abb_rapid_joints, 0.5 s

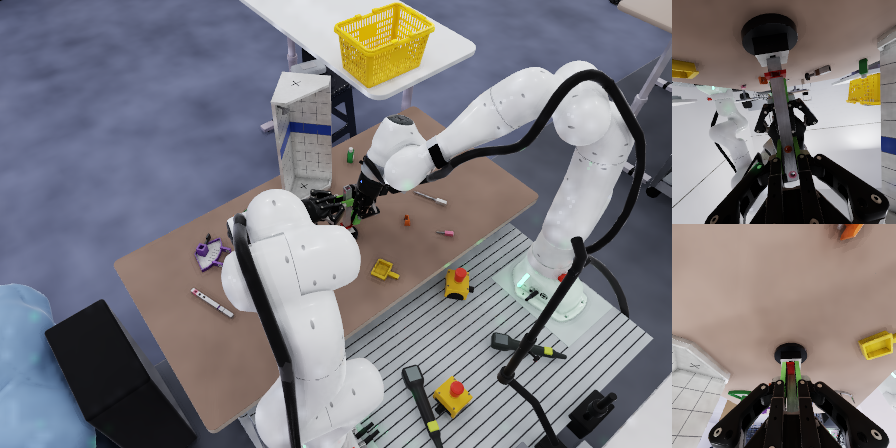R joints 14 6 26 -133 25 152 118, 425 -16 61, 3 35 -94, -99 11 1, 15. L joints -13 8 -6 -134 -92 106 -37, 429 15 160, -11 -98 -17, 99 -11 0, 19. Camera -274 578 1171, 50 -38 -78, -60 -80 0
T_ROB_R: MoveAbsJ [13.7,6.4,26.4,-132.8,25.4,152.1,117.7], vmax, fine, tool0;
T_ROB_R: g_MoveTo 14.9;
T_ROB_L: MoveAbsJ [-13.0,7.7,-6.2,-133.8,-92.4,106.0,-37.3], vmax, fine, tool0;
T_ROB_L: g_MoveTo 19.4;

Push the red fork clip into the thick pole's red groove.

T_ROB_R: MoveAbsJ [13.8,6.4,26.3,-132.8,25.5,152.1,117.7], vmax, fine, tool0;
T_ROB_R: g_MoveTo 31.4;
T_ROB_L: MoveAbsJ [-13.1,7.7,-6.2,-133.8,-92.5,106.0,-37.3], vmax, fine, tool0;
T_ROB_L: g_MoveTo 0.5;
